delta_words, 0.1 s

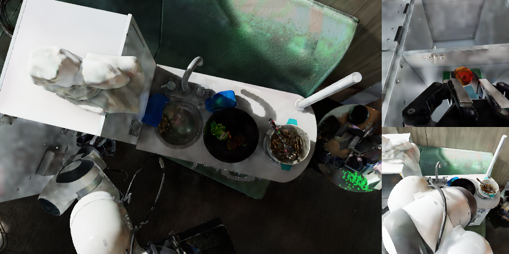R -297 1078 160, 22 70 68, -95 -1 32, 32. Camera 1051, 0 99 17, 100 0 0

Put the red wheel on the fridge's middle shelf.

R left 6 down 11 away 22 tipaway 3 ccw 1 close 32
